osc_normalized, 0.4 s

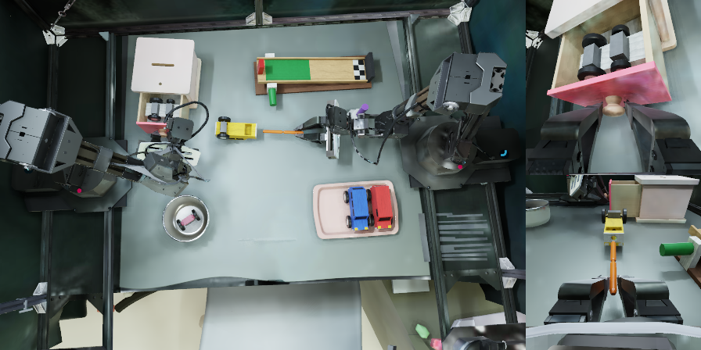R 77 -90 37, 10 94 -34, 100 -10 1, 7. L 87 273 57, 74 27 -61, -9 -86 -49, 23. Camera -213 25 1029, 18 -1 -98, -6 -100 0

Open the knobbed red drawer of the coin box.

[0.000, 0.000, 0.000, 0.000, 0.000, 0.000, 1.00, -0.008, -0.003, 0.000, 0.000, 0.000, 0.000, 1.00]
